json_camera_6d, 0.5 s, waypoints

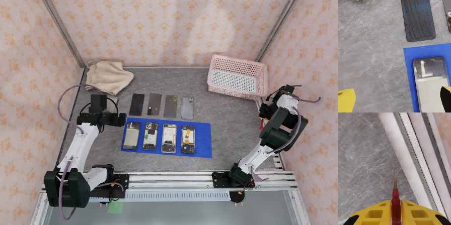R 521 25 1017, 6 34 94, 92 36 -18, 10. L -274 20 914, 6 -4 100, 99 16 -5, 85. Camera 945, 2 -50 -86
{"right": {"position": [0.521, 0.025, 1.017], "rotation": [0.399, -0.871, 0.287, 0.915, 0.358, -0.184], "gripper": 0.010}, "left": {"position": [-0.274, 0.020, 0.914], "rotation": [0.152, -0.987, -0.052, 0.986, 0.155, -0.053], "gripper": 0.085}}

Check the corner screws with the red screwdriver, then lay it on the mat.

{"right": {"position": [0.433, 0.000, 0.985], "rotation": [0.488, -0.798, 0.355, 0.871, 0.473, -0.134], "gripper": 0.000}, "left": {"position": [-0.193, 0.007, 0.894], "rotation": [0.346, -0.935, -0.085, 0.928, 0.354, -0.114], "gripper": 0.046}}
